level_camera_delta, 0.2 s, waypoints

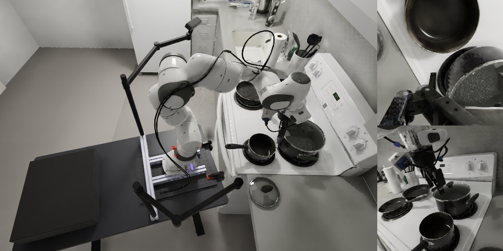R 460 792 571, 17 98 2, 37 -8 93, 78. Camera 1004, 0 80 60, 100 0 0

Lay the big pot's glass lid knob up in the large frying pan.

R546502515495490499501
